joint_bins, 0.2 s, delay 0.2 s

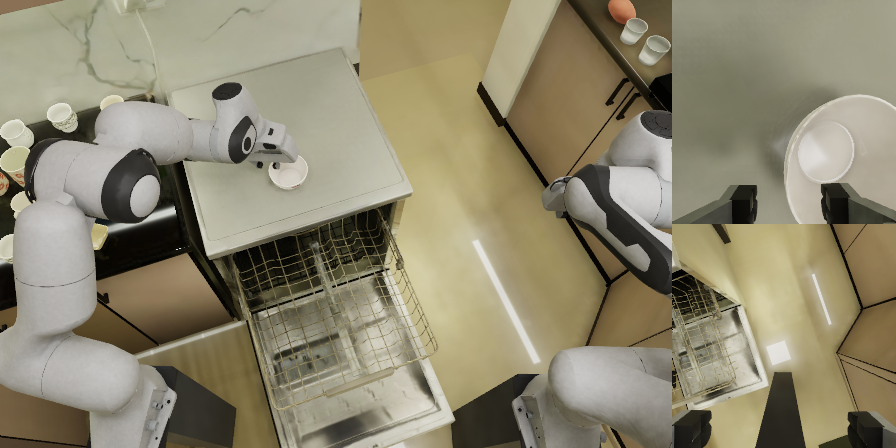R joints 0 -38 0 -158 0 119 44, 332 -479 306, -1 0 -100, 1 -100 0, 78. L joints -12 40 -10 -104 -9 145 43, 597 216 60, -5 -20 -98, -17 -96 20, 37. Camera -155 1 1207, 45 2 -89, 3 -100 -1

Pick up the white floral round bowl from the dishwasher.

128 128 128 128 128 128 128 255 128 128 128 128 127 128 127 28
